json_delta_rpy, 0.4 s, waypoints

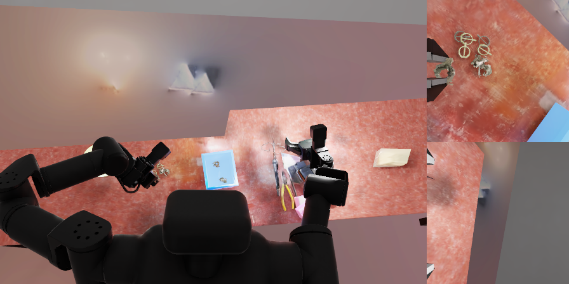R 470 -329 139, 80 21 -57, 27 -96 2, 107. L 290 216 74, 13 -12 -98, -67 -74 0, 21. Camera 1 -10 1259, 35 0 -94, 4 -100 1

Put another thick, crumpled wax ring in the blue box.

{"left": {"position": {"x": 22.5, "y": -125.5, "z": 45.6}, "rotation": {"roll": -4.1, "pitch": 4.5, "yaw": 23.1}, "grip": 0.10}}
